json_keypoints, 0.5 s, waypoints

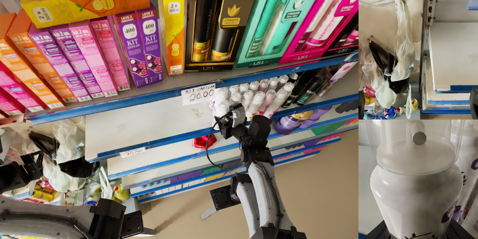R 275 -255 95, 93 27 -27, 27 -96 -1, 44. L 190 389 253, 83 0 -56, 1 -100 1, 98. Camera -81 18 707, 53 -14 -84, -25 -97 0
{"right": {"points": [163.7, -287.0, 127.0, 266.1, -224.4, 95.4, 283.6, -285.6, 94.8]}, "left": {"points": [90.7, 388.1, 320.8, 190.6, 329.4, 253.9, 189.2, 447.6, 252.5]}}

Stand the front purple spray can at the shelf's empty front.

{"right": {"points": [170.4, -251.6, 127.5, 279.1, -211.1, 95.3, 284.4, -230.4, 95.1]}, "left": {"points": [90.7, 388.1, 320.8, 190.6, 329.4, 254.0, 189.2, 447.6, 252.6]}}
